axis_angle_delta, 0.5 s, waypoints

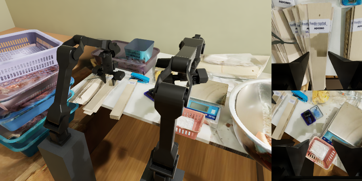R 340 -193 184, 37 21 -91, 49 -87 0, 64. L 413 226 45, 5 3 -100, 1 -100 -3, 54. Camera -359 -303 654, 73 34 -59, 41 -91 -1

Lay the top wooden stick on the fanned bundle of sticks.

right position: 0.0 0.0 0.0; rotation: 0.96 -0.27 -0.10 0.1; gripper: 6.4
left position: -0.5 -0.1 4.1; rotation: -0.18 -0.98 -0.01 2.2; gripper: 7.0
